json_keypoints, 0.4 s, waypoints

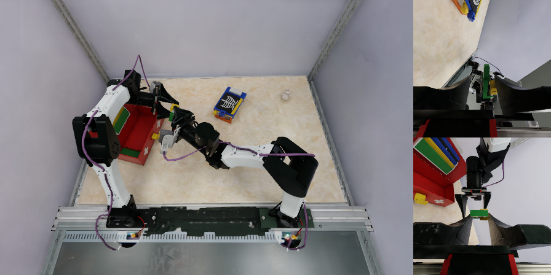R 340 123 244, 63 78 9, 28 -33 90, 38. L 389 130 208, 5 -94 -33, 31 -29 90, 59. Camera -107 -19 862, 48 3 -88, 0 -100 -3
{"right": {"points": [264.7, 29.8, 233.9, 331.6, 132.2, 218.2, 347.9, 113.3, 270.3]}, "left": {"points": [383.0, 243.4, 246.8, 401.8, 118.5, 243.5, 376.9, 141.8, 171.9]}}

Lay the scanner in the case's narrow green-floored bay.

{"right": {"points": [264.7, 29.5, 234.0, 336.7, 126.1, 235.3, 342.4, 119.5, 253.3]}, "left": {"points": [383.9, 239.0, 255.2, 392.2, 123.1, 223.7, 386.7, 129.3, 205.6]}}
